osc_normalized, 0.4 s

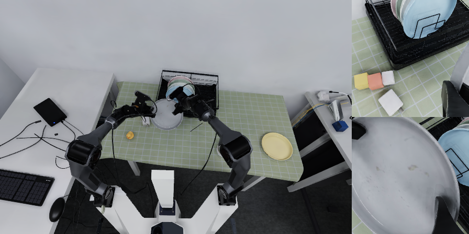R 415 -69 262, 53 29 -80, 67 -72 19, 33. L 408 84 231, 57 -47 -67, -58 -81 8, 5. Camera -191 -24 1073, 54 -3 -84, -1 -100 2

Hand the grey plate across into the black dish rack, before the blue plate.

[0.009, 0.002, -0.013, -0.003, 0.008, 0.013, 0.36, 0.000, 0.000, 0.000, 0.000, 0.000, 0.000, 1.00]
